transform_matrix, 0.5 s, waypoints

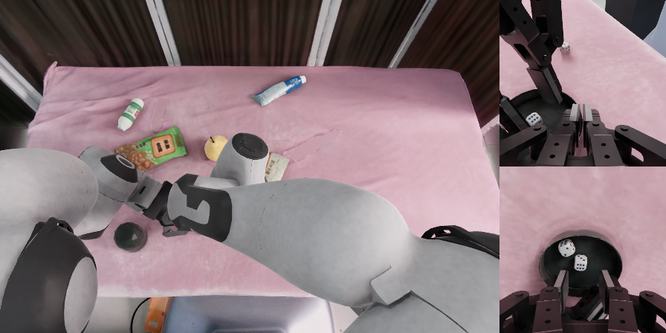R 430 72 43, -16 34 -93, -91 -41 0, 29. L 399 104 27, -41 -72 -56, -87 49 0, 4. Camera 232 -37 851, 38 0 -93, -3 -100 -1
right matrix: 0.382 -0.911 -0.156 0.430 -0.847 -0.413 0.336 0.072 -0.370 0.004 -0.929 0.043; gripper: 0.029
left matrix: -0.275 -0.871 -0.407 0.399 -0.486 0.491 -0.723 0.104 0.830 -0.001 -0.558 0.027; gripper: 0.004

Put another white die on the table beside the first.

right matrix: 0.530 -0.819 -0.218 0.433 -0.761 -0.573 0.302 0.072 -0.373 0.006 -0.928 0.045
left matrix: -0.275 -0.870 -0.408 0.399 -0.486 0.492 -0.722 0.104 0.829 0.000 -0.559 0.027; gripper: 0.000
